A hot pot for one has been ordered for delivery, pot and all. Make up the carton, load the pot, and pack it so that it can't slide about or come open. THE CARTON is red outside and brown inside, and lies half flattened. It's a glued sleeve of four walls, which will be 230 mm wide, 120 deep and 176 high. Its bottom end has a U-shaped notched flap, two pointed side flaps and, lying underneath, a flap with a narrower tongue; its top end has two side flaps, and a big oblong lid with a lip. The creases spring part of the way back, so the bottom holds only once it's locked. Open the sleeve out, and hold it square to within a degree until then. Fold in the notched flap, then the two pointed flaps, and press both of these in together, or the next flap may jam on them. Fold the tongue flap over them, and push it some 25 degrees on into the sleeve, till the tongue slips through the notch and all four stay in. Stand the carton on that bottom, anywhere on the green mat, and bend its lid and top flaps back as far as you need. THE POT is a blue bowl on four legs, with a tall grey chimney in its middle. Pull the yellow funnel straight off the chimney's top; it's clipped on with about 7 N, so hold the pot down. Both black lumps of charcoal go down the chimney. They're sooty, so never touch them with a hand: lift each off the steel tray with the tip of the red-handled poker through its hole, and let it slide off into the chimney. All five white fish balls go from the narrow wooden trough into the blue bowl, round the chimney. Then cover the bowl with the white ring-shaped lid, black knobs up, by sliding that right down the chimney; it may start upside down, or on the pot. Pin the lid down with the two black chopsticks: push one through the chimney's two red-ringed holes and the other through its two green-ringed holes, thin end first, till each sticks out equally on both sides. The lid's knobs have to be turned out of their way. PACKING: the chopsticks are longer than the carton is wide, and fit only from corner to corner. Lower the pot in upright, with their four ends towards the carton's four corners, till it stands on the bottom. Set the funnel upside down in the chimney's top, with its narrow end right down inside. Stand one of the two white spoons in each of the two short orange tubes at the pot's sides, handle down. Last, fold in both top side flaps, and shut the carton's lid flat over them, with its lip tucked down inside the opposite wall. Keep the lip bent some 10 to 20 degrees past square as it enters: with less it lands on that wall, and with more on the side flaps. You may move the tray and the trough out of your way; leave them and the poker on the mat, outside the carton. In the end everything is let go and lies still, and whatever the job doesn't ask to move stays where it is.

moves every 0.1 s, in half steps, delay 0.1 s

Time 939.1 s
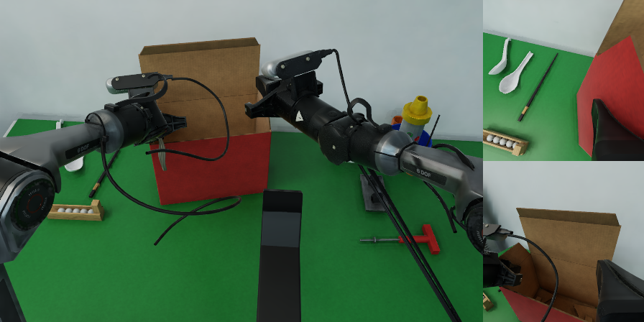C545 R512616415449516585586501551000 L453644419483568571598505519002

R474520556496500496500
R471520564
R463518577496502498500
R468520581
R474518582496502496500
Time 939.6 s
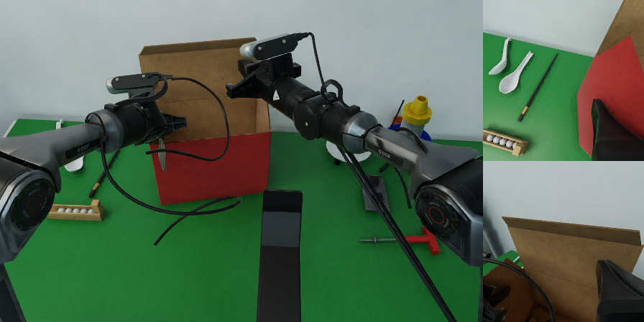C545 R504616429449515585586500551000 L453644419483568571598505519002

R482522580494502496500
R490526577494504496500
R497534572494504496500
R501538570494504496500
R505536548494504494500
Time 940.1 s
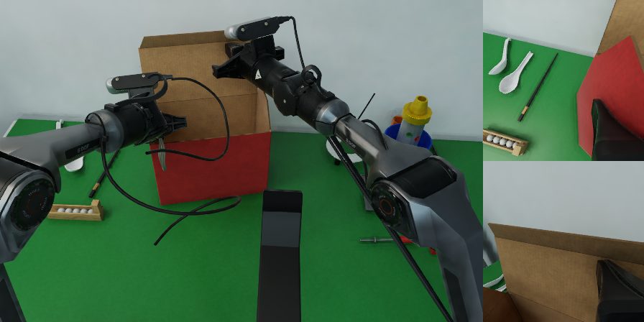C545 R499616444450514586586500550000 L453644419483568571598505519002

R508532525494502494500
R517540485490500495500
R523550456488500495500
R521542460492500495500
R523528452496500498500
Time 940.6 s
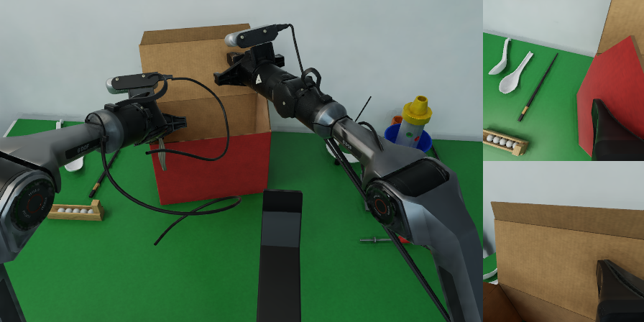C545 R501624441451521585587501550000 L453644419483568571598505519002

R524522442496498498500
R525532428494498496500
R522542420492496495500
R512540445492496495500
R516548449490498495500
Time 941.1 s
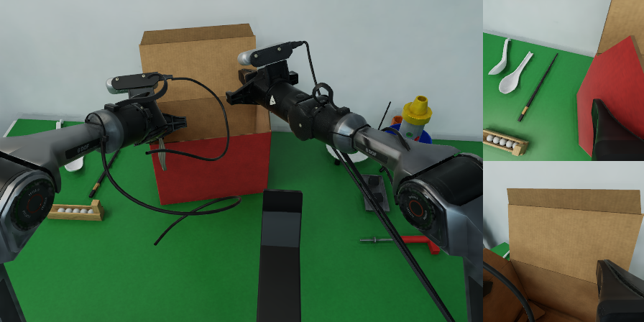C545 R506625429451521584586500551000 L454644419483568571598505518002

R522558446488500495500
R537556459488504495500
R549552480488506495500
R558554496488510495500
R568556503488512495500
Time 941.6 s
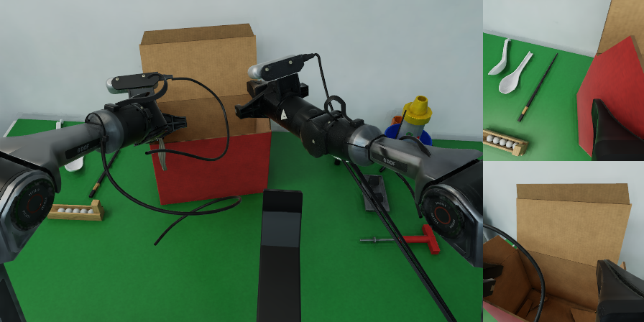C545 R512626423452521585587500550000 L454644419483568571598505518002

R571566505488512495500
R569574505486512495500
R548570503485508493500
R526562498485504493500
R515540479488502495500 L500496500500500500514
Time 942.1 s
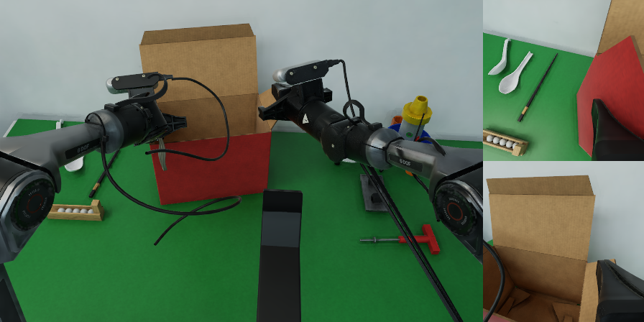C545 R522629425458521588590500543000 L454644419483568571598505518002

R514522465488500495500 L500492500500500500507
R517510453490500495500 L500488500500500500510
R514496451492500497500 L498486500500500498505
R509494463 L498488498
R509490463 L498478496
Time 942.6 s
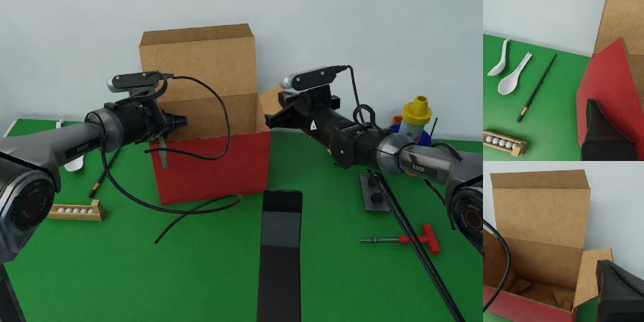C545 R525628418458525587590500543000 L454644419484568571598505517015

R513490457 L498468496500502500500
R510498465494500496500 L498466496
R507504479 L496470496500504500500
R503514490 L496476496
R501518492 L496478496
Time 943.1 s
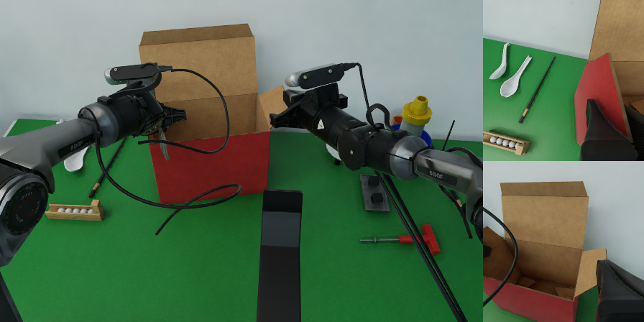C545 R526625414458525587590500543000 L454639419486568572599505515015

R501516492 L498484498
R501514492 L498488498
R501516492 L498492498
R501516492 L498494498
R501514492 L498494498
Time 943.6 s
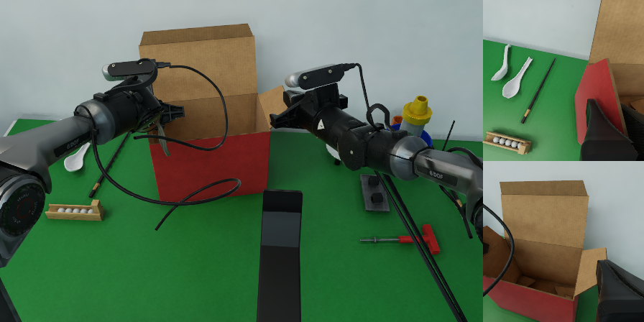C545 R526625413459525587590500543000 L454638418486568572599505515015

R502514494 L498494498
R502514494 L498494498
R502514494 L498494498
R502514494 L500494498
R502514494 L500496500
R502514494
R502512494
R502510494
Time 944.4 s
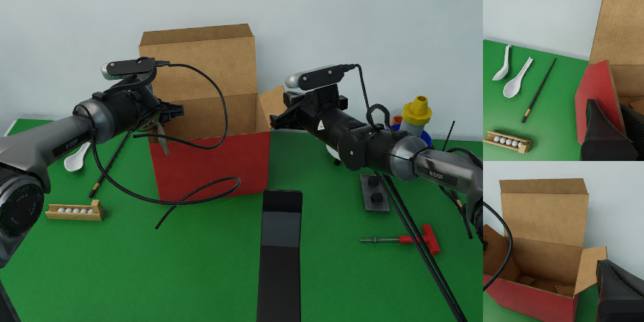C545 R526625413459526587590500543000 L454637418486568572599505515015

R502510494
R502510494
R500510496
R500508496
R500508496
R500508496
R502508496
R500508496
R500508496
R500508496
R502508496
R502508496
R530518494496504496514 L498500500503500490500
R558528492496506494512 L496500500507500481500
R578536490496510494508 L496502500510500475500
R590536495496512494512 L498504498512498471500
R590530497498512496512 L500504498514498469500
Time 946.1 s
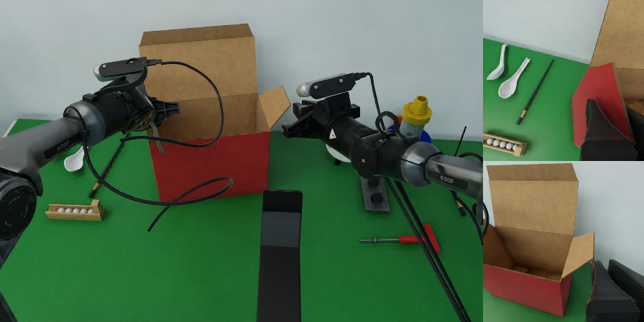C545 R536631411463531588592498539017 L452637419492566574599494516015

R590528497498512496507 L500504498514498469500
R590528497496512496513 L498504498514500469495
R588528498496510496513 L496506498514500469495
R588530500496510498507 L496506498514500469500
R588530500496512498513 L498508498512502469500
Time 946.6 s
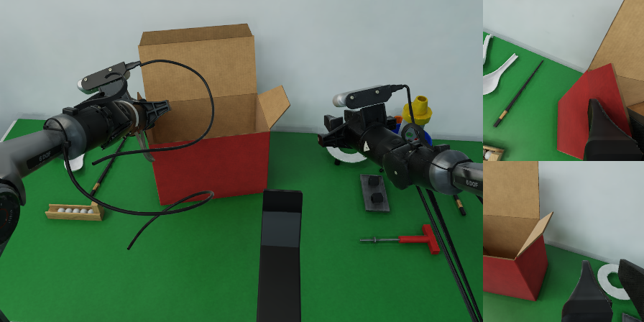C545 R553637411471535589595497532035 L451637419504559581594471517011

R588530500496512500513 L498508498510504469500
R588532502496512500507 L500508496508506469500
R586534504494512500513 L500510494506506470500
R586538504492510501512 L500512494504506466500
R585544506490510501506 L500512494502508468500
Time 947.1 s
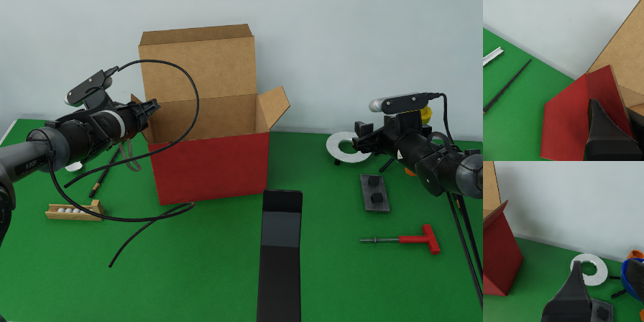C545 R571641411480537591597496523059 L450638419517550585586450513011

R587550508490510503513 L499512492500510468500
R585550510490510503513 L501514492498510468500
R581546512492510503507 L503518492496510468500
R557530510494506502500 L506520494496508478500
R549522512496504502513 L508522493495508480500
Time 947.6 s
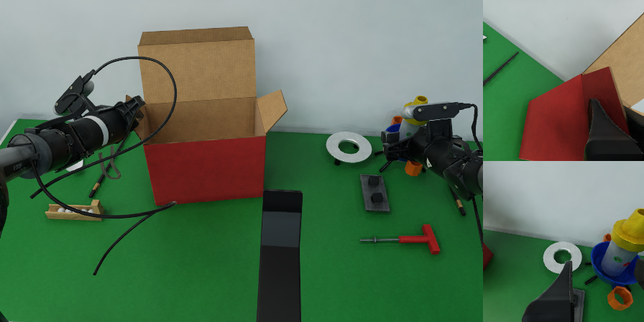C545 R587649412486542590599498516072 L449637419529544585574433509011

R545520515498504502513 L506522494495508482500
R547522517498504502507 L508522493495508480500
R543522515 L509522491495508482500
R535518512498502504500 L509522491493506486500
R529516510 L507522491493506488500
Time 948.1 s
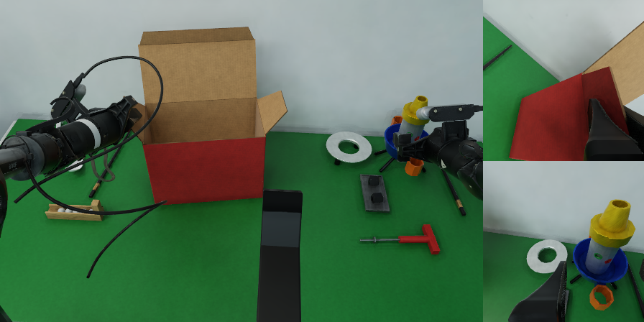C545 R594651415488543589599499514084 L448638419536540584567426507011

R525514508 L510522493493506490500
R523512506498502502500 L510522493495506490500
R516510505 L510522493495506492500
R510508503 L507524491495508480500
R508510503 L505526492494510466500
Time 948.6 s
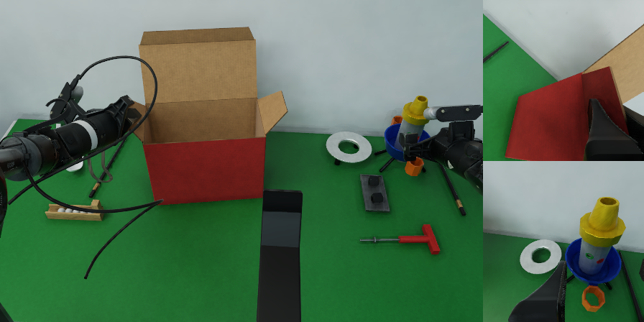C545 R597652416488543589599500513084 L448638419539538584563423506011

R508510501 L507528489493512456500
R508510501 L507528489492512450500
R508508501 L507526491493508464500
R508508501 L507522491494504478500
R508508501 L507520491495502490500
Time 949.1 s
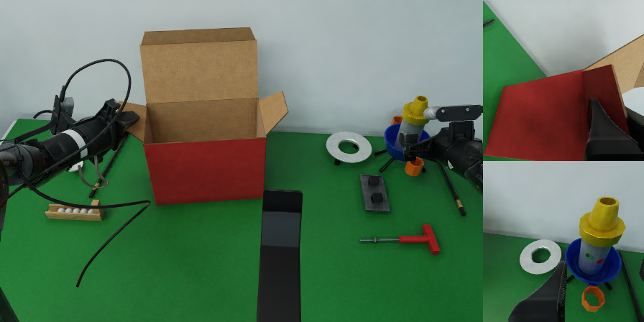C545 R597652416488543589599500513084 L448640419551529581544410504011

R508510501 L507520491494502494500
R508508501 L508520493494502496500
R508508501 L508518493494502496500
R508508501 L508520493494502496500
R508508501 L508520493494502496500
R508510501 L508520493496502496500
R506508502 L508520493494502496500
R502504502 L508520493494502496500
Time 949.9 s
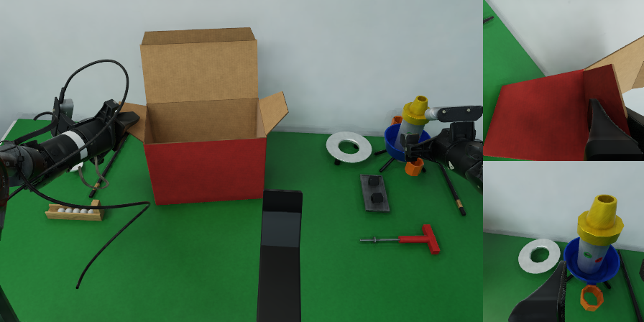C545 R598653416488544589599500513084 L448640419551528582542409504011

L508518493496502496500
L507518491494502496500
L507520491494502496500
L508520493494502496500
L508520493496504496500
L507518491496504496500
L507518491494502496500
L508518493494502498500
L508518493496502498500
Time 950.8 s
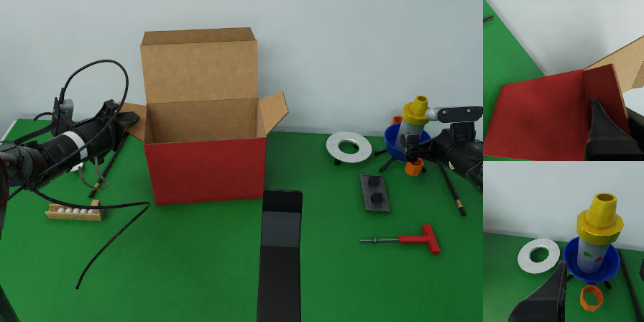C545 R598653416488544589599501513084 L448640419551528582542409504011

L507518491496502498500
L507518491494502498500
L508518493494502498500
L508518493494502498500
L507518491494502498500
L508518493494502498500
L508518493496502498500
L507518491496502498500
L507518491494502498500
L508518493494502498500
L508518493496502498500
L508518493496502498500
L507518491496502498500
L508518493496502498500
L508518493494502498500
L507518491494502498500
L508518493494502498500
L508518493494502498500
L508518493496502498500
L508518493496502498500
L508518493496502498500
L507518491494502498500
L507518491496502498500
L508518493496502498500
L508518493494502498500
R499508518 L503514492497504510507
R499514536 L499510492500508522507
R497520548 L495504488502508532511
R496520550 L491494487507510536507
R493518541 L480484471510506525509
R494514530 L473482460509504515506
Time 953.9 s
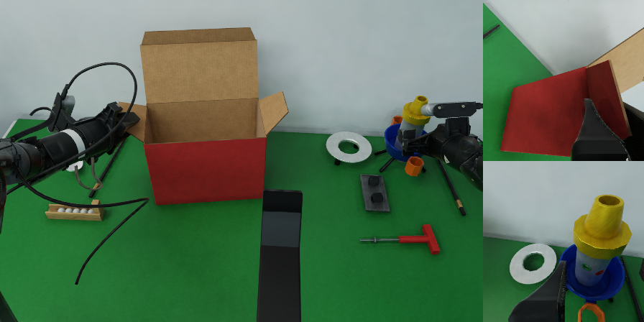C545 R599657424488543589599500514084 L446639417549534580556417501026

R495512520 L475484456507502508500
R495508516 L483490457504504504500
R495508512 L489494463504506502500
R495506508 L494496466502506500500
R494506506 L500500476
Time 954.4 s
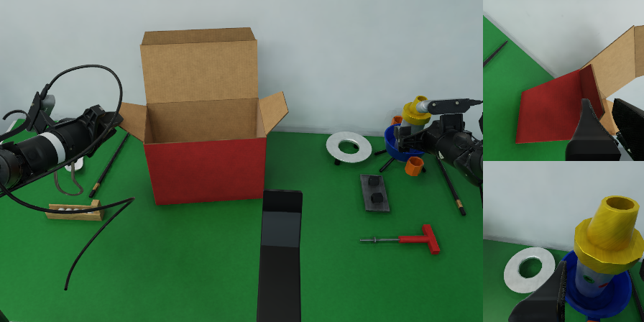C545 R599658428488543589599500514084 L440635411547532582559420497029

R495506508 L507504483
R495508512 L509506487
R493508515 L509506489
R493508517 L509506489
R493510517 L509506489
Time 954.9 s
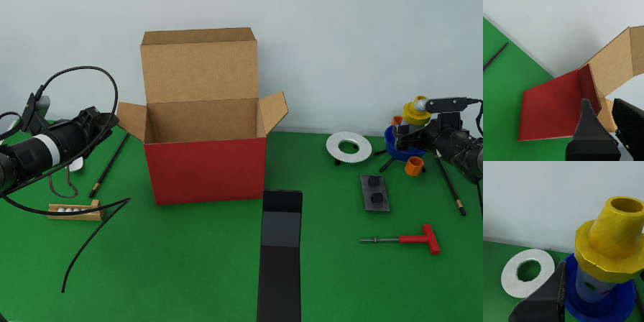C545 R598659430488543589599500514084 L440635410547532582560420497029

R495508512 L509506489
R494506506496504502460 L509506489
R494504502498502500460 L511508489
R494502500498502500460 L511508491
R496502500498502500460 L509508491
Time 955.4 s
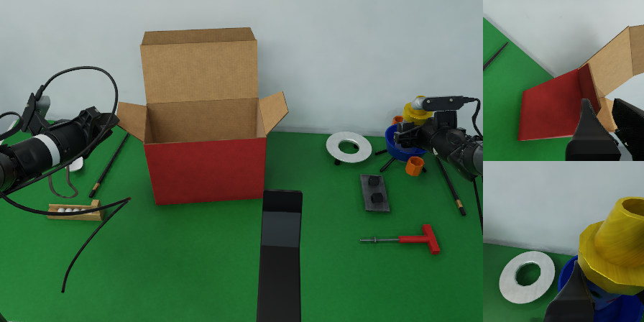C545 R597659432488543589599500513046 L440635410547532582560420497029

R498504498498502500460 L507506491
R500504498498502500460 L507506491
R500502498498502500460 L509506491
R498502498 L509506491
L509506491
L509506491
L509506491
L509506491
L509506491
L507506491
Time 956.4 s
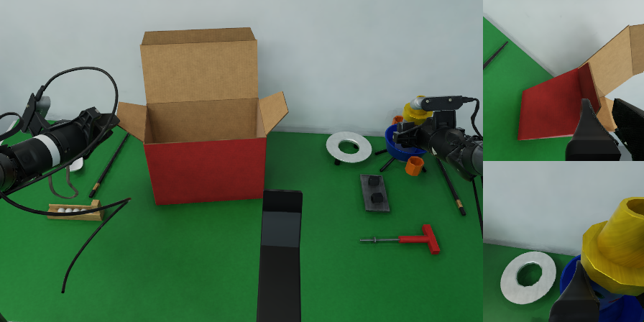C545 R597659432488543589599500513046 L440635410548532582560420497029

L506504494
L504502498
hold
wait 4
R506474494
R509444489
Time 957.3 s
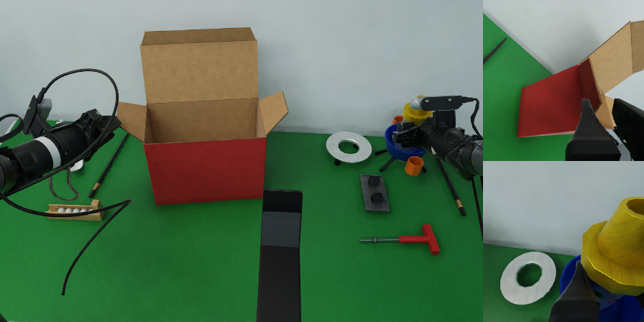C545 R597659432489544589599501512046 L441635409549532581559419497029

R505442492
R507420491506498502490
R508394493512496501490
R495376484516492501490
R482368475516488501490
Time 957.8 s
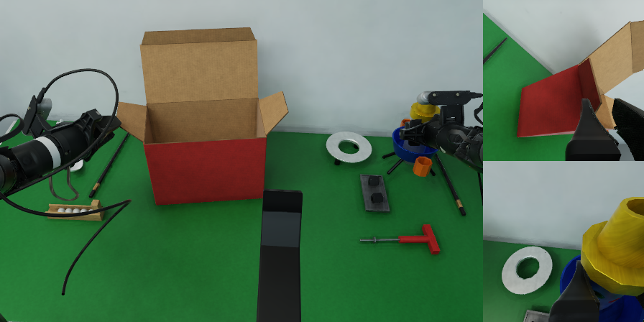C545 R600653427491550586600501509046 L441635409549532581559419497029

R459384463516484501490
R442404452514482501490
R430420445514478501490
R443434464512482501490
R433436467514480501490
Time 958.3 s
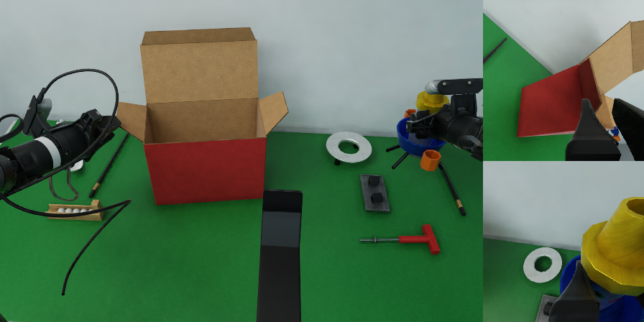C545 R595642417487549586599500514046 L441635409549532581559419497029

R427434461516478501490
R418430450516474501490
R431434465516478503490
R429434467516476503490
R423436461516474501490
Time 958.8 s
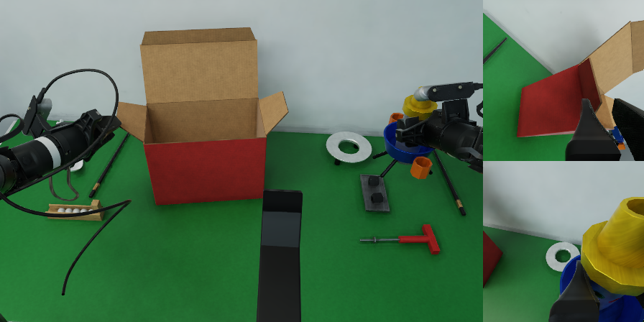C545 R586638410481547586598500522046 L441635409549532581559419497029

R412438454516472501490
R425444465516476501490
R423446465516474501490
R419446462516472503490
R409446456516468503490
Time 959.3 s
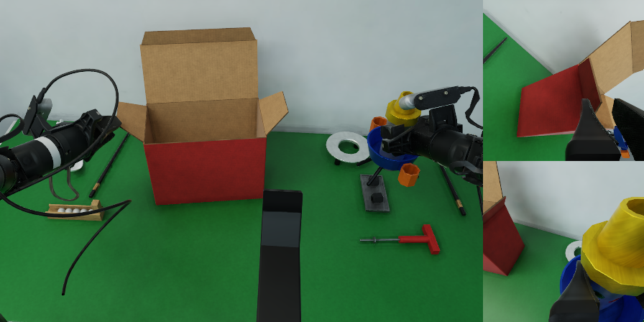C545 R574635401471545584594498533046 L441635409549532581559419497029

R423448467516474505490
R421450468516472505490
R415454464514470505490
R405454457514466505490
R419454466514472505490
